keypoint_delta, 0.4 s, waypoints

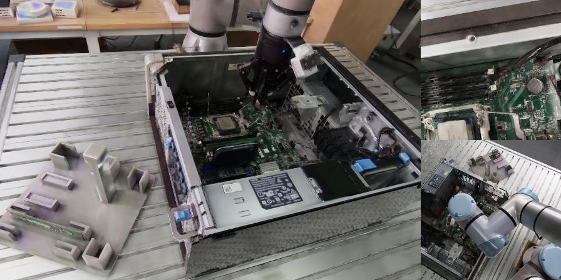R 164 383 502, 0 100 1, 99 0 14, 18. Camera 489, 10 73 68, 99 -13 0

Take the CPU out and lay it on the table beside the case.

R473506493498499518503499479
